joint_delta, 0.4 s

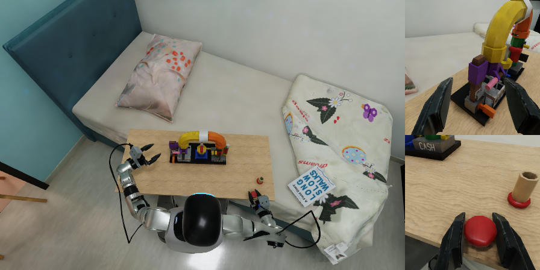R joints 10 -83 69 18 84 -74 19, 196 -277 108, 92 33 -23, 34 -94 0, 32. L joints -18 27 31 19 -23 8 -77, 329 221 264, 67 -74 0, -74 -67 0, 61. Camera -105 -14 1226, 48 1 -87, 6 -100 2

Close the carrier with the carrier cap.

R510347494341520511431468 L500500500500500500500499
